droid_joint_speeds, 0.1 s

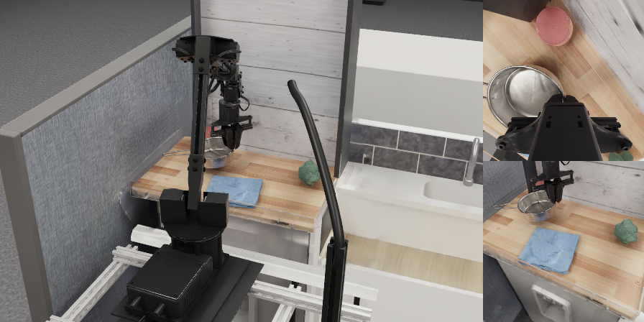R joints 15 30 -1 1 63 -37, 365 97 53, -2 -1 -100, 78 -63 -1, 5. Camera -762 -407 678, 81 34 -48, 39 -92 0

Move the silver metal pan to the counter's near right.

[0.00, 0.00, -0.02, 0.00, 0.02, 0.00, 1.00]
